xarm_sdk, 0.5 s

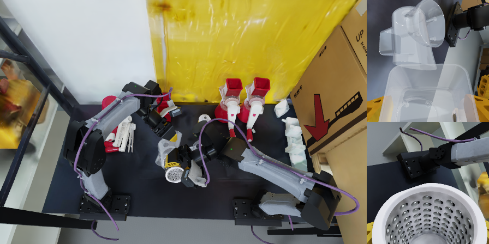R 91 29 230, -35 81 -48, 38 59 71, 63. L 234 45 197, -40 -68 -61, -58 -33 75, 59. Camera -104 3 969, 46 0 -89, 3 -100 2
right.set_servo_cartesian([90.9, 29.4, 229.5, 123.7, -30.8, -175.4])
right.set_gripper_position(576)
left.set_servo_cartesian([233.8, 45.1, 196.5, 129.1, -15.4, -42.5])
left.set_gripper_position(541)

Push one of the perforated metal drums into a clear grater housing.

right.set_servo_cartesian([119.8, 35.8, 198.3, 124.1, -29.1, -176.3])
right.set_gripper_position(204)
left.set_servo_cartesian([234.0, 45.7, 195.6, 129.5, -15.4, -42.8])
left.set_gripper_position(181)
